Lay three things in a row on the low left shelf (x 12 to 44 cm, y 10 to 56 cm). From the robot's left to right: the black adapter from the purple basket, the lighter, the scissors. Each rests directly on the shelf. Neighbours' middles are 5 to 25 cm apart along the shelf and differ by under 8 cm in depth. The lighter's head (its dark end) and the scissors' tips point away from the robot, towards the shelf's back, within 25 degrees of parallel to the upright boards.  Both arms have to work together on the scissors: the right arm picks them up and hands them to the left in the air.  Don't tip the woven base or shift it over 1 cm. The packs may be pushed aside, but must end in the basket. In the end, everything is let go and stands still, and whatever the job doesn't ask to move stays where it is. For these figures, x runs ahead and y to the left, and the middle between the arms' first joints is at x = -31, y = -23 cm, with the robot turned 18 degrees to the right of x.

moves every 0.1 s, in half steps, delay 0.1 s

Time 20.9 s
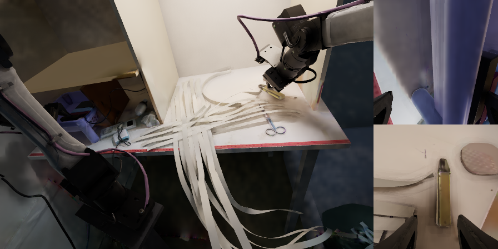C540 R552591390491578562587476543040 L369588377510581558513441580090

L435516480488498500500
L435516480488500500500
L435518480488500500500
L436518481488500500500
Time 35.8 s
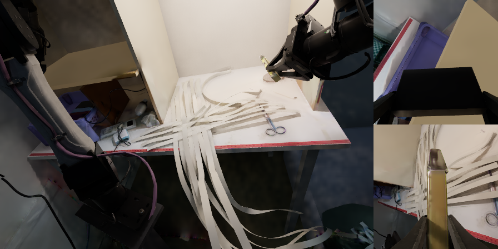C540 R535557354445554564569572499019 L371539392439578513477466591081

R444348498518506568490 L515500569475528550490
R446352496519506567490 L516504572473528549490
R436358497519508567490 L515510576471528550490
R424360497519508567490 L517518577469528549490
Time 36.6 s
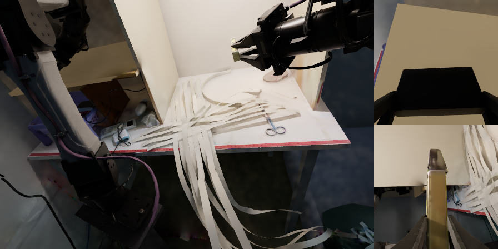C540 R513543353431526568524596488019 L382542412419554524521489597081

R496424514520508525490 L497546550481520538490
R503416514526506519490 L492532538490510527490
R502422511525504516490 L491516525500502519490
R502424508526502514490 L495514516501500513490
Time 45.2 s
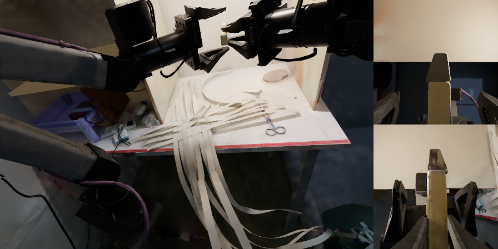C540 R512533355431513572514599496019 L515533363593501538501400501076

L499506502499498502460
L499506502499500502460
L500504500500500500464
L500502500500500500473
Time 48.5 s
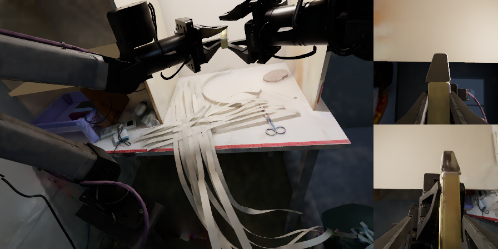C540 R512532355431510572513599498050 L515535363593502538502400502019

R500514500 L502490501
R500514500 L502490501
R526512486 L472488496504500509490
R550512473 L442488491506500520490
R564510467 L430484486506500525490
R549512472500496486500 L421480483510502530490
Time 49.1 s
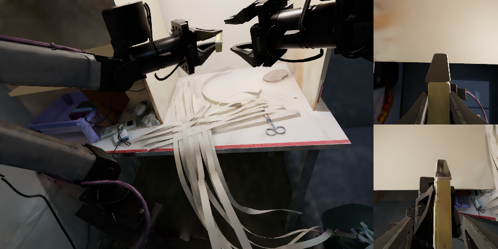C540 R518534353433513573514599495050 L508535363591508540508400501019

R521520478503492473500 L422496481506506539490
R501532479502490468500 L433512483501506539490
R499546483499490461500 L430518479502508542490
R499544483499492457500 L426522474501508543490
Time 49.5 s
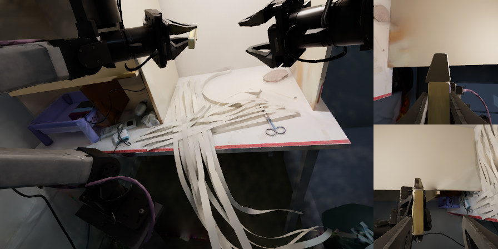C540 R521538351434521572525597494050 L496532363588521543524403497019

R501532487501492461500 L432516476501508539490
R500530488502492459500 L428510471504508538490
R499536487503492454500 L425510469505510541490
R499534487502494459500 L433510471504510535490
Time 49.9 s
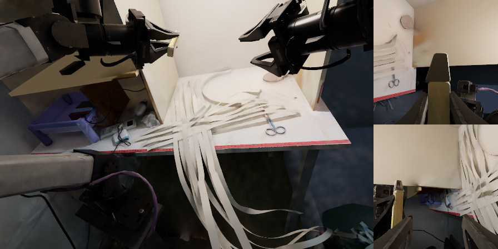C540 R522543350436534570542590495050 L483534364581537545543410496019

R500540488502494456500 L431508470504510538490
R505548489500494452500 L427512470501512539490
R505544492501496458500 L436512474501510536490
R504548493499496457500 L433512474500512533490
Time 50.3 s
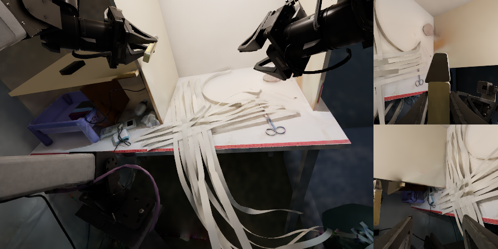C540 R522546349442544569558581498050 L470533364571550549560420493019

R506556494497496456500 L432518473498512532490
R508560495497496456500 L419512479500510533490
R509564496496496455500 L420508480503512533490
R512566496496496455500 L425508481503516533490
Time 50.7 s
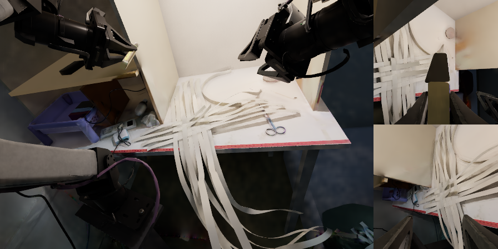C540 R523551348450553568572569499050 L456535365560562550574433494019

R512564496496494455500 L426510482503516533490
R509550496496496465500 L456504479503516521490
R514556497496496465500 L457506489504512524490
R520564498497496460500 L448506500502510527490
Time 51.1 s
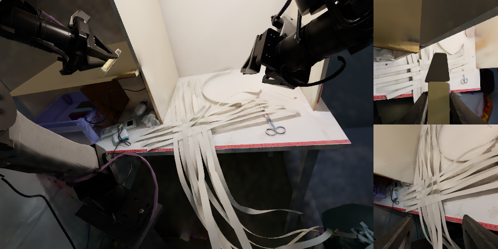C540 R525557348458561567582557499050 L445537365553569549583444490019

R523570498496494457500 L432504514504504531490
R527578498495494456494 L428506528502504530490
R532578499497494456494 L431508534502504527490
R534580498497494456500 L430506543502504527490
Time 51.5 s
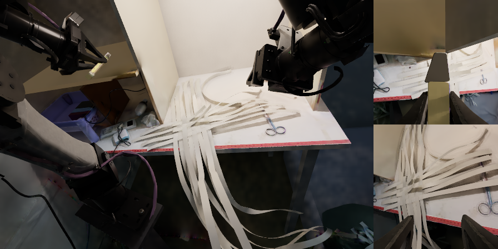C540 R529565348468568566591542500044 L433538370542576550590458489019

R528566497496496465500 L450502530503504518490
R532576494495496463500 L455500538504502519490
R539586491491496461500 L456498548504502519490
R546598491492496457500 L445498564503500521490
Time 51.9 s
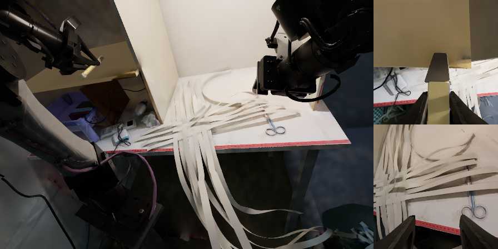C540 R532570349477571567596528502044 L425540376535580549594467487019

R539582491492496464500 L458500551504500517490
R541578495495496463492 L458500551504500517490
R542574498496496462492 L457498553505500518490
R548584500495496459500 L449496569504500519490
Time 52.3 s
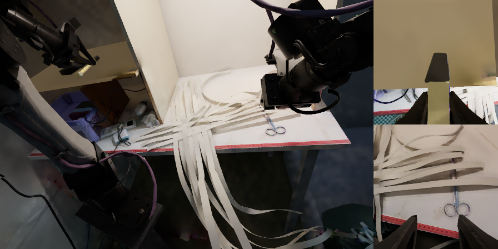C540 R536578349487575565599513504037 L417541385527582550596476488019

R541576495494498465500 L461498554504500517490
R530558493494500475500 L463502555504500517490
R522536495497500486500 L461500558504500519490
R517526496498500489500 L454500573505500522490
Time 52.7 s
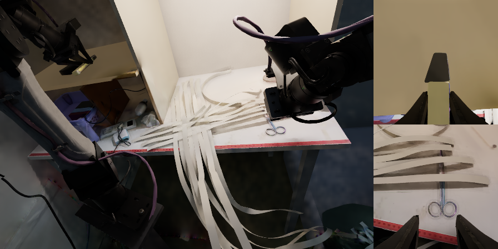C540 R539585349494576565600502506037 L411543394520584551598484488019

R516528494496500491500 L463500557504500517490
R514528492495502492500 L470508559502500515490
R513528491494502494500 L475508565500500514490
R509520496496502495500 L477510573501500513490
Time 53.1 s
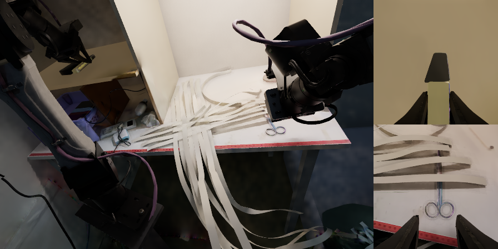C540 R541586349496577564600500506037 L405545404513585551599493487019

R507512497 L482516569500500512490
R503504499 L489518555499498509490
L494510546500498507490
L499506539
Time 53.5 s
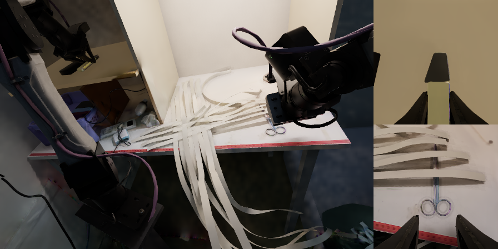C540 R541588348498577563600498505037 L403549414509586549599498486019

L497504534501498503490
L499504528
L498502525499496502490
L501506517
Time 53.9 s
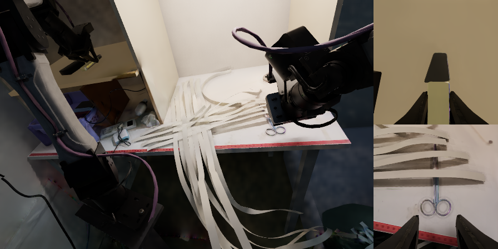C540 R541588348498577563600498505037 L402550418507587549599501485019

L500510512497496498490
L500514507496496495490
L500514507496496495490
L501510506498496496532
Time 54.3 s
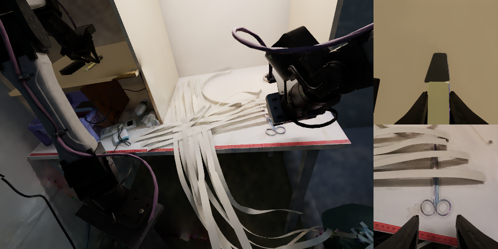C540 R541588348498577563600498505037 L402552419507587549599501485019

L502506504498496496532
L501506503498496496526
L502506501498496496500
L502506501498496496500
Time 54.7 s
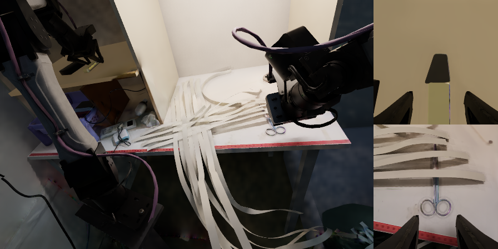C540 R541588348498577563600498505037 L402552420507587549599501485050

L502506501498496496500
L502506501
L502504501
L502506501
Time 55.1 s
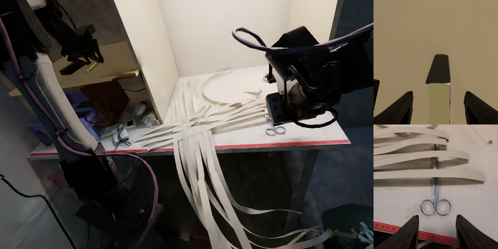C540 R541588348498577563600498505037 L402552420507587549599500487050

L503504499
L504504498
L504504498
L504504498
L504504498
L504504498
L502504497
L502504497
L501504498
L501504498
L501504498
L501504498
L501504498
L502504497
L501504498
L501504498
L501504498
L501504498
L501504498
L501504498
L501504498
L501504498
R497512512502500501500 L502484494503500502500
R495528523505500503500 L504464490508500503500
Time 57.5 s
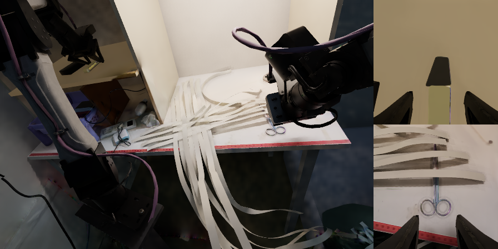C540 R541588348498577563600498505037 L402552420507587549599500487050

R493538533507500504500 L505444484513500506500
R493538541508500505500 L507424481517500506500
R493532545510500506500 L508416479519500507500
R489526550513498509500 L505410482522500510500
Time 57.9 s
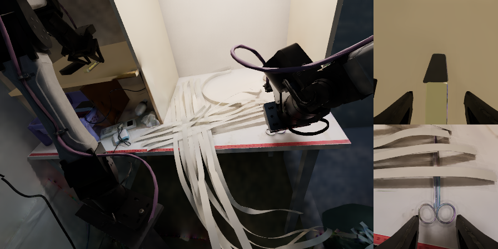C540 R541598352499577563600498504037 L403550419507587548599499487050

R488508542512498508500 L502416489522500510500
R491506532508498505500 L499428494521500508500
R493506526505496503500 L497438498519500507500
R496504521 L496440500519500507500
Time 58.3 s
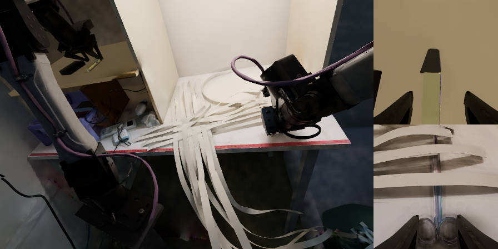C540 R540601356498575566600500504037 L404547417507587549599500487050

R499512516500496500500 L496440500521500508500
R499512513 L497440501521500508500
R498512515498498499500 L496444502519500507500
R498512511 L495460504516498505500
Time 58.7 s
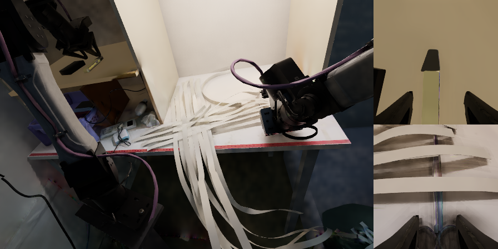C540 R540604357498576565600499504037 L404542417505584554599503487050

R501512510497498501500 L494482506508498503500
R502514508496498500500 L496498507
R502516508 L497506505
R502512504 L498506503
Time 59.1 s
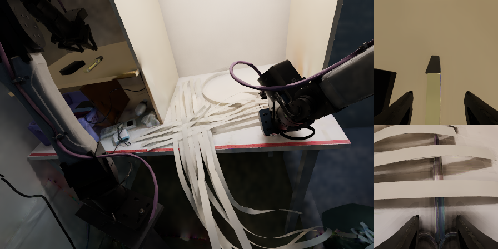C540 R540605359498576565600499504037 L404539417504582557599505487050

R504512498494496498500 L498506503
R503512495494496498500 L499506502
R503512495494496498500 L499506502
R503512495495496497500 L499506502
R503512495495496497500 L499506502
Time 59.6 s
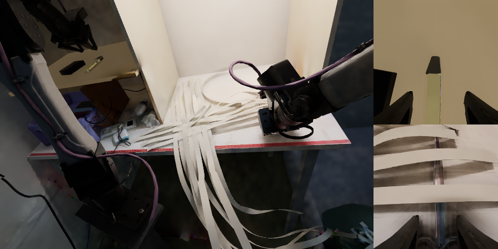C540 R540606359498576565600500504037 L404539417504582557599505487050

R503512495 L499506502
R503512495 L499506502
R503512495 L499506502
R504512493
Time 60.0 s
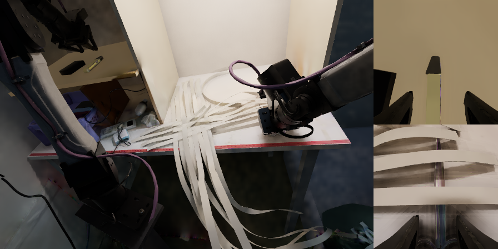C540 R540605360497576565600499505037 L404540417504582557599505487050

R504510493
R504510493
R504510493
R504510493
R504510493
R504510493496502500463
R504510493496502500463
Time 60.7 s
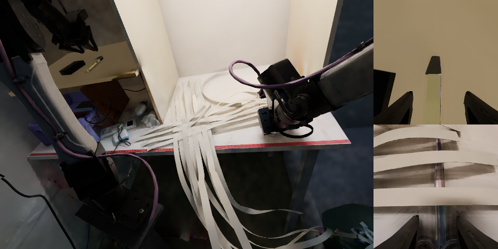C540 R540605360497576565600499506015 L404540417504582557599504487050

R505510492497502498485
R505510492497502498493
R505510492497502498493
R504510493497502498493
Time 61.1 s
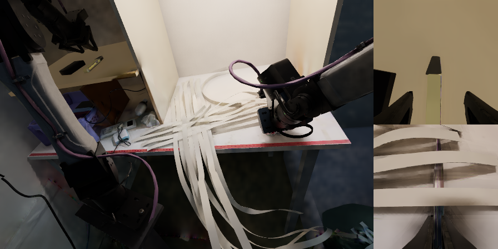C540 R540605360497576565600499506007 L404540417504582557599504487050

R504508493
R504508493
R505508496
R503508495
R503508495
R503508495
R503508495
R505508496
R505500484
R504492474
R506490449
R507490426
R507488407
R497488401
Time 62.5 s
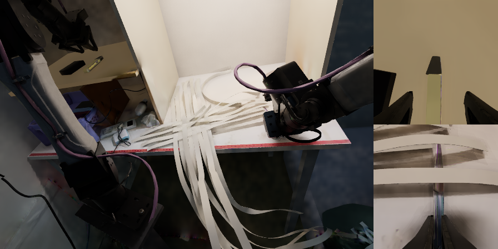C540 R543605352500576564600498503008 L404540417504582557599504487050

R489486424
R487482428
R487480423501498506493
R487480430501496506493
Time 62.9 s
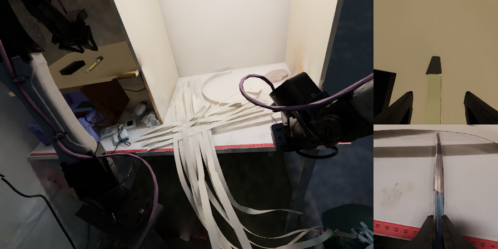C540 R544605340501577564600497503008 L404540417504582557599504487050

R484454440501496506493
R482428453504498509493
R481422462504498509493
R473398483509500527493
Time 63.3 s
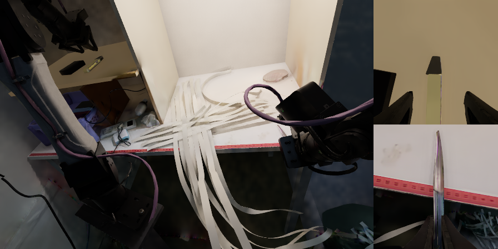C540 R546605328503581558600493504008 L404540417504582557599504487050

R461374509518502547493
R452350524522504562493
R451364533525504554493
R452362538526504557493
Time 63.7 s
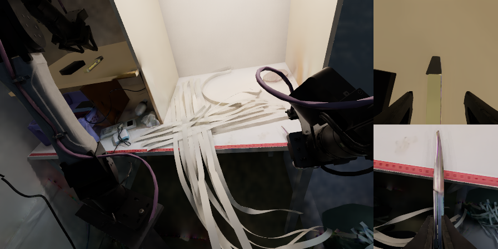C540 R544595325493582557600508502008 L404540417504582557599504487050

R454384535523502546493
R454374542525502549493 L514498474499502490500
R450364549529502552493 L529496447497502482500
R453370551530502545493 L531496448497502482500
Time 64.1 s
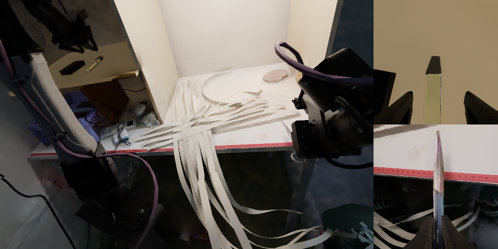C540 R543592324484582554598520498008 L405541416506583556599502487050

R451362554532502546493 L539488432496502476500
R454372549532500539493 L531484451500502481500
R457376549532500535493 L527492458499502483500
R458368551534500540493 L534494446497502479500
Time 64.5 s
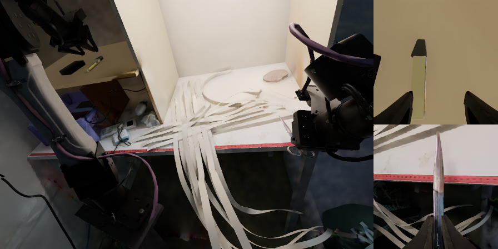C540 R541588325478581555595529495008 L408539410512583555599495486050

R455358556535502546493 L544496426497502472500
R457360556536502544493 L537494434496502476500
R459366552537500535493 L529488454501502484500
R456360555538500541493 L535488453501502479500
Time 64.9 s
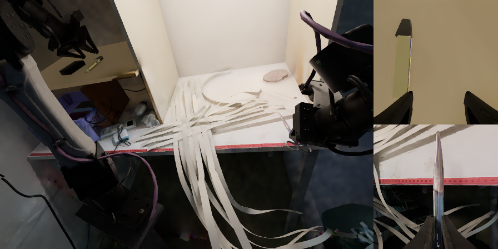C540 R540586327473579555593537492008 L412538402519582554598486487050

R458364554538498536493 L529498459497502482500
R461364554540498535493 L523498465498502485500
R463368550541498529493 L517494477501502491500
R463370550539498527493 L517496480501502491500
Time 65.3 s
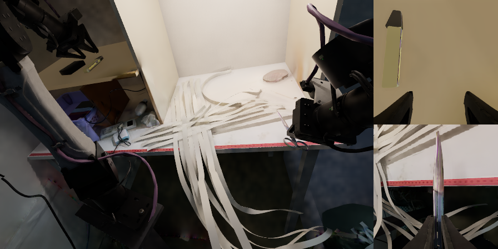C540 R540585327470578555590542491008 L414538399523582553597481487050

R460356555540500537493 L531494456499502483500
R460358555540500535493 L529494454499502483500
R459356557538500541493 L540492433497502475500
R462366552534502543493 L548488424498502470500
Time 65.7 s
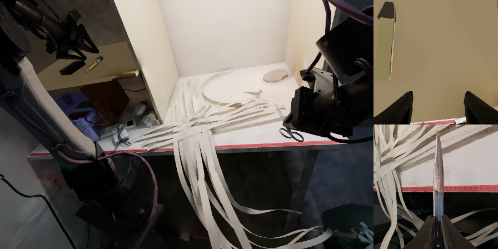C540 R537577331464572559586550492008 L416538395527581552596476487050

R468382543529502540493 L546494432497502472500
R467376545530502543493 L557492429496504469500
R463368547530502545493 L567494429495504463500
R461358551533502549493 L576496418492504460500
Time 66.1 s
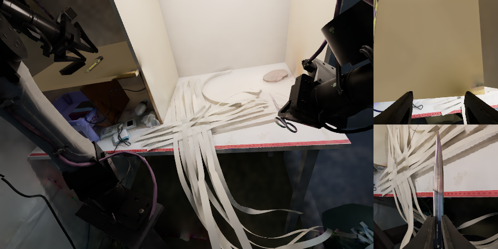C540 R535573333457567560579560489008 L422537385536578551593465487050

R467368545533500542493 L562494433494504465500
R465368544531500544493 L569490437495504463500
R466366542530502545493 L575494439494504461500
R464358546531502548493 L586498432493502455500
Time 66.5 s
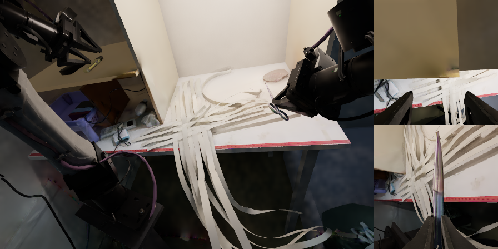C540 R533567337450560563569571487008 L430536377547574548587452487050

R463356547531502553493 L596492435492502452500
R461356546531502555493 L601488441493504451500
R463366543531502553493 L598488451492504452500
R463374540529502552493 L598492458491502451505
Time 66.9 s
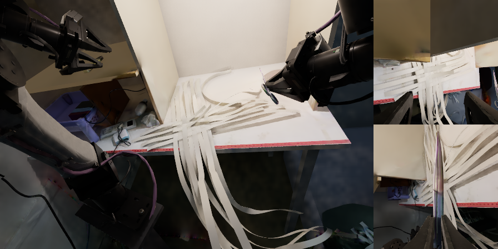C540 R529558341443548567554583487008 L443535368561565546577437489050

R463376540529502552493 L598490465492502450505
R465376540530502550493 L595490473495500452500
R456368543532502551493 L594486482494500454500
R446362544532502551493 L596484490494498454500
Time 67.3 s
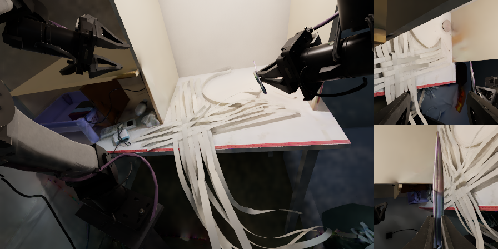C540 R526554345438537569538591484008 L457536362573554542563422491054

R438356546533502552493 L598484496494498454500
R432362540533502552493 L594484501494496454505
R429370533531502553493 L591480506497494453505
R433378531531504553493 L590478512496494455500
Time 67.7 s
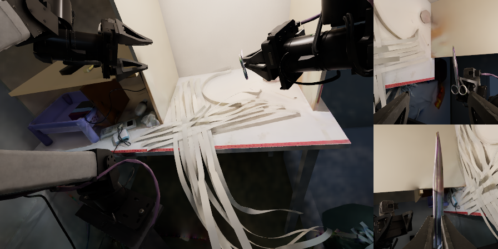C540 R518547352434524571520597485007 L474536358584541536546411494059

R454386523530504543493 L558476518500490467500
R473390513530504531493 L557472522501488465500
R488392507530504524493 L563474521502488463500
R491394504530502519493 L582480509501494461500
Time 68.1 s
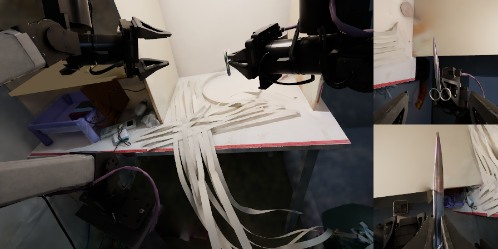C540 R513546355434517573509598485007 L485536358589529535531405499059

R490400501530502517493 L583476515503492462500
R489404498531500515493 L582468524505488463500
R491412499527500513493 L579468529506486464500
R495426497523500512493 L552472526507486471500
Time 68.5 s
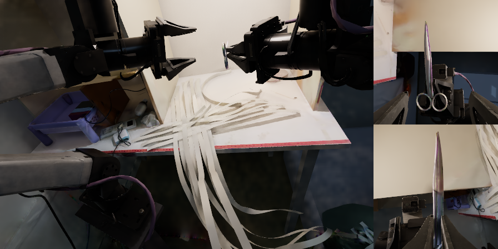C540 R512540355434511574505599490007 L500537358593518533518402503059

R499444497518500509493 L540472526507488474500
R502460494513500506493 L534466521511490476500
R502472494508500503493 L536474518508492479500
R502482494 L533480512508494484500
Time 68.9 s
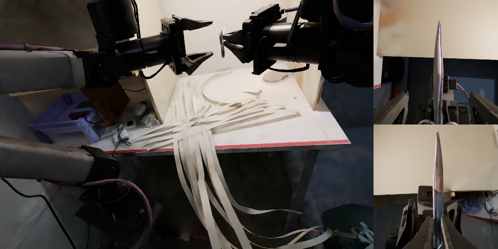C540 R512534355434503575502600497008 L508536361593512535511401505059

R499494497 L524478511508494484500
R500506500 L518476509510496485500
R499512502 L516476508509496487500
R499512502 L516476505509498487500
